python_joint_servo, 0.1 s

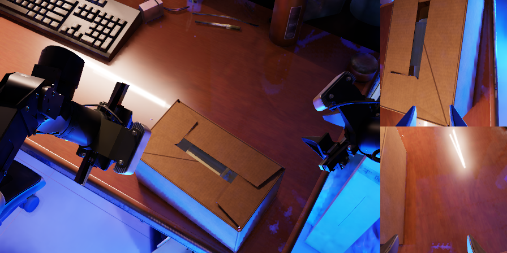R joints 3 91 74 -32 -32 -33, 417 -196 169, 50 56 -66, 74 -68 -1, 59. L joints -12 103 97 -65 38 106, 367 114 188, 9 -65 -75, -81 40 -44, 30. Camera -5 6 874, 52 3 -86, 2 -100 -2
right.servo_j([0.045, 1.593, 1.296, -0.564, -0.559, -0.580])
right.gripper.move(0.059)
left.servo_j([-0.214, 1.793, 1.687, -1.140, 0.663, 1.853])
left.gripper.move(0.030)

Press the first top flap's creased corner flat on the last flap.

right.gripper.move(0.060)
left.servo_j([-0.194, 1.735, 1.622, -1.103, 0.687, 1.870])
left.gripper.move(0.060)
